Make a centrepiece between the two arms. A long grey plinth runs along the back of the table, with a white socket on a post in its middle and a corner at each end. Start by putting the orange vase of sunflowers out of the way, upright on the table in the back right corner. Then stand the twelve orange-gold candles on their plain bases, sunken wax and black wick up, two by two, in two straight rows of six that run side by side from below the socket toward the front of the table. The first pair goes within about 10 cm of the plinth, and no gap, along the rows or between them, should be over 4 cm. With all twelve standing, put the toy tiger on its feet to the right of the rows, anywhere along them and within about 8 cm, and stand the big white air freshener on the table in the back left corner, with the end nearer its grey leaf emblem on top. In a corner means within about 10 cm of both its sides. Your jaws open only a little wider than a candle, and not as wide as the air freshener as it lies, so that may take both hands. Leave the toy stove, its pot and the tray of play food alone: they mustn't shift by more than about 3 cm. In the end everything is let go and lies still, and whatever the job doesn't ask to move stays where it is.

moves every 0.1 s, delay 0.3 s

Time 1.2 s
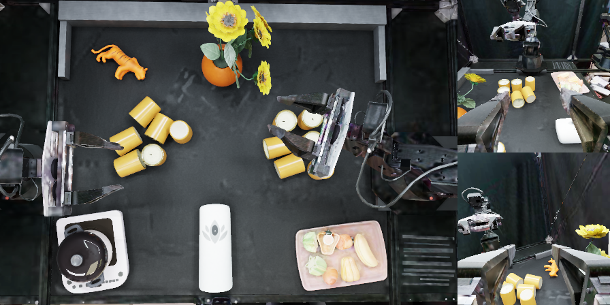C586 R521640281409490540462485409045 L460641255600501499499497400055

R478494521500517505500
R476498523501520504500
R477502522501521503500
R480507520501522501500
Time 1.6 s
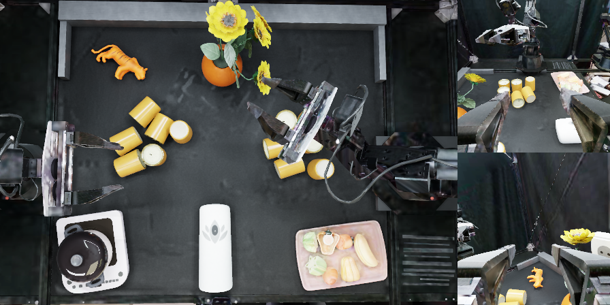C586 R514641290419488558444484419045 L460641255600501499499497400055

R482509516500522500500
R486512512500521499500
R488513510500521499500
R490515506500520498500
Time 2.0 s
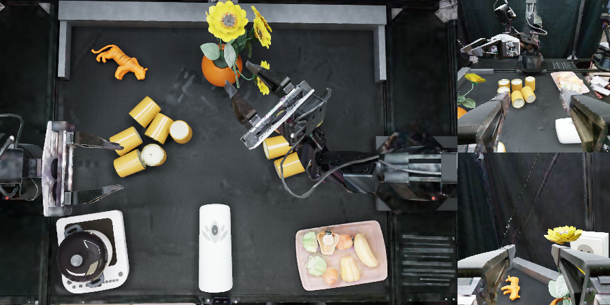C586 R507647300438489578423488437045 L460641255600501499499497400055

R492515504500520498500
R494515502499521498500
R495516501498521498500
R496515499497521499500
